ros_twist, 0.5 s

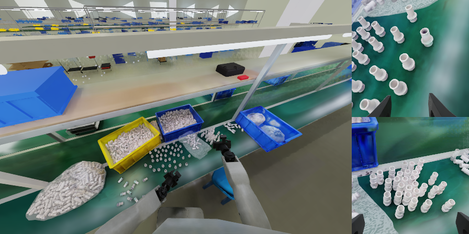R 600 -312 228, 89 -9 -44, -1 -99 16, 89. L 381 60 89, 71 -44 -55, -67 -68 -31, 36. Base. Camera 157 61 980, 69 0 -72, 1 -100 1

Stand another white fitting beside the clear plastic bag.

right_twist: {linear: {x: 0.000, y: 0.000, z: 0.000}, angular: {x: 0.00, y: 0.00, z: 0.00}}
right_gripper: {position: 0.089}
left_twist: {linear: {x: -0.087, y: 0.118, z: 0.006}, angular: {x: 0.53, y: 0.14, z: -0.39}}
left_gripper: {position: 0.036}
cmd_vel: {linear: {x: 0.000, y: 0.000}, angular: {z: 0.000}}
